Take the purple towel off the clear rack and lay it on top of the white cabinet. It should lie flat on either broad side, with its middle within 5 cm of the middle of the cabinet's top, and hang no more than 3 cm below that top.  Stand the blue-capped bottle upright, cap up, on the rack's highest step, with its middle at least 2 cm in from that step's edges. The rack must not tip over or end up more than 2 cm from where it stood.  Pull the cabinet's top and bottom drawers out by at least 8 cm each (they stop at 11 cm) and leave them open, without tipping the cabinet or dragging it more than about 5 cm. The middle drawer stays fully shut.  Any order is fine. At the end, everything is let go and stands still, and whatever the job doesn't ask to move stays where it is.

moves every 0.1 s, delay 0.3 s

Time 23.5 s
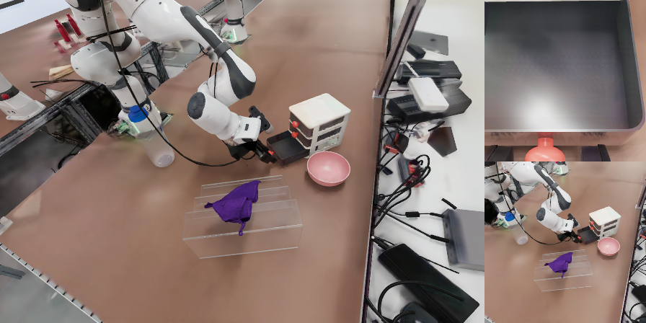C549 R508653385552582522540500408041e409514422

R495423507498500507500
R509437521499500507500
R520457530500500507500
R525479532501499506500
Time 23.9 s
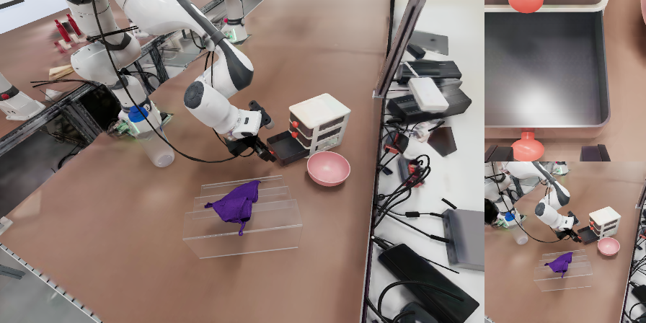C549 R508643380549585519539498408041e406510425

R519495524501499506500
R520503516501499505508
R519507510501500504508
R520509508502500504506
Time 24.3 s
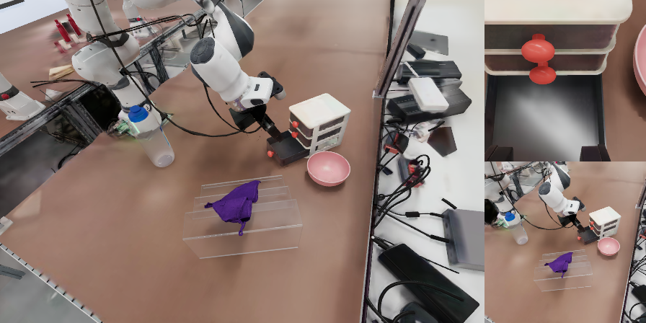C549 R515627386545587517539497408041e402505432

R520510508502499504500
R518510507501499504500
R516509506501499503500
R514509506501499503500
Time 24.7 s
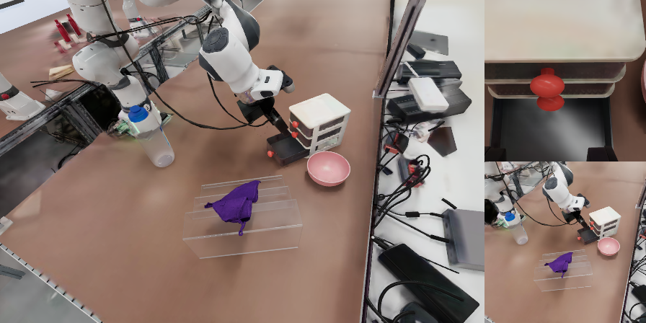C549 R520626390543589516539498408049e405505433

R512509506502499503500
R511508505501499503500
R511508505501499503500
R509508504501499503500
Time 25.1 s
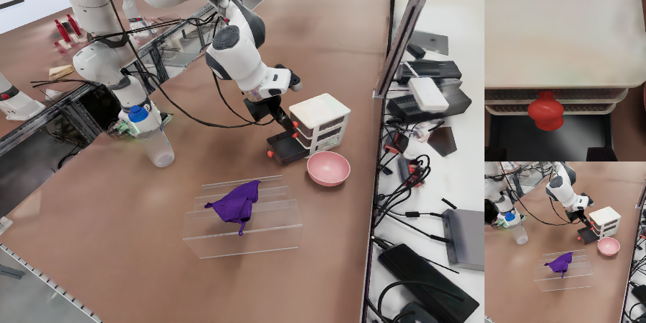C549 R524627391542589516539498408049e407507433

R506508504502499503500
R504508503502499503500
R502508502502499502500
R502507502
